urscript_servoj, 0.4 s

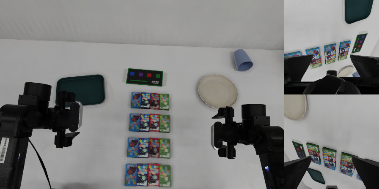R joints 2 69 73 -70 -18 -89, 266 -249 171, 35 32 -88, -93 0 -37, 88. L joints -2 74 93 -85 19 87, 259 236 247, 35 -34 -87, 93 1 36, 87. Camera 18 18 883, 48 1 -88, 4 -100 1
servoj([0.0265, 1.2011, 1.2786, -1.2201, -0.3075, -1.5506]) # right
rq_move(2) # right
servoj([-0.0353, 1.2905, 1.6309, -1.4863, 0.3372, 1.5222]) # left
rq_move(4) # left

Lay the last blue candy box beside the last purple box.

rq_move(0) # right
servoj([-0.0121, 1.3116, 1.6725, -1.5112, 0.3099, 1.5618]) # left
rq_move(0) # left
